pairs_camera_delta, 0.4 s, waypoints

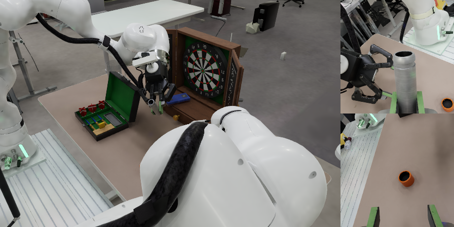R 0 157 872, -79 18 58, 58 -9 81, 54. L -44 -11 888, 2 89 -45, -96 13 23, 22. Camera 720, 0 -82 -58

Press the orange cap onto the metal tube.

R: position x=-22 y=+18 z=+25 rotation rx=+12.1 ry=-0.6 rz=-8.9 grip=+1 | L: position x=+0 y=+0 z=+0 rotation rx=+0.0 ry=-0.1 rz=+0.0 grip=-22
